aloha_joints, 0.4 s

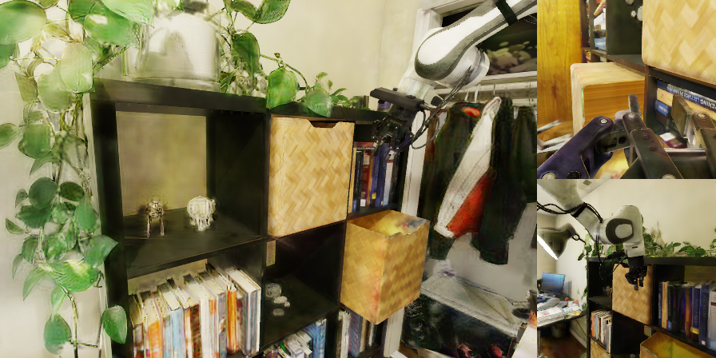R joints 10 -21 -20 -142 1 141 80, 504 -67 582, 33 10 -94, 95 -3 33, 35. Camera 78 695 646, 77 -61 -18, -61 -79 3
[0.178, -0.375, -0.346, -2.478, 0.016, 2.457, 1.400, 0.40]

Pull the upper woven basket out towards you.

[0.153, -0.465, -0.121, -2.455, -0.081, 2.488, 1.677, 0.39]
